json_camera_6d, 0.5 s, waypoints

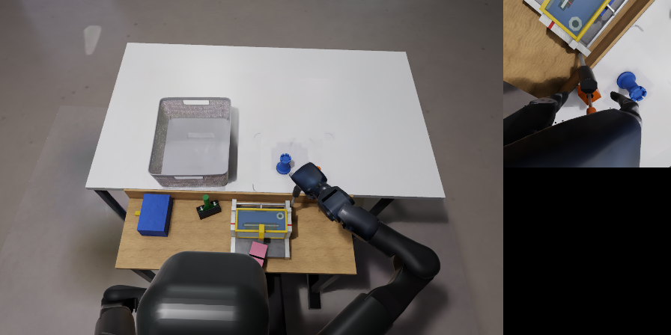R 154 61 1057, -5 33 94, -64 -74 22, 52, tips -18 87 169, -19 155 180, -22 93 113, -40 97 114, -58 100 109. L 2 344 1130, 25 -62 75, 96 26 -10, 53, tips -12 100 158, -12 174 163, 3 107 105, 22 112 108, 41 115 108. Camera 1141, 2 -48 -88
{"right": {"position": [0.154, 0.061, 1.057], "rotation": [-0.770, 0.590, -0.242, -0.636, -0.739, 0.223], "gripper": 0.052, "thumb": [-0.018, 0.087, 0.169], "index": [-0.019, 0.155, 0.180], "middle": [-0.022, 0.093, 0.113], "ring": [-0.040, 0.097, 0.114], "little": [-0.058, 0.100, 0.109]}, "left": {"position": [0.002, 0.344, 1.130], "rotation": [0.132, -0.741, -0.658, 0.960, 0.260, -0.100], "gripper": 0.053, "thumb": [-0.012, 0.100, 0.158], "index": [-0.012, 0.174, 0.163], "middle": [0.003, 0.107, 0.105], "ring": [0.022, 0.112, 0.108], "little": [0.041, 0.115, 0.108]}}

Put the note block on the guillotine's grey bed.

{"right": {"position": [0.154, 0.061, 1.056], "rotation": [-0.770, 0.591, -0.240, -0.636, -0.739, 0.222], "gripper": 0.049, "thumb": [-0.018, 0.086, 0.169], "index": [-0.019, 0.155, 0.180], "middle": [-0.022, 0.093, 0.113], "ring": [-0.040, 0.097, 0.114], "little": [-0.058, 0.100, 0.109]}, "left": {"position": [0.008, 0.341, 1.140], "rotation": [0.134, -0.752, -0.645, 0.969, 0.237, -0.075], "gripper": 0.004, "thumb": [-0.012, 0.100, 0.158], "index": [-0.012, 0.174, 0.163], "middle": [0.003, 0.107, 0.105], "ring": [0.022, 0.112, 0.108], "little": [0.041, 0.115, 0.108]}}
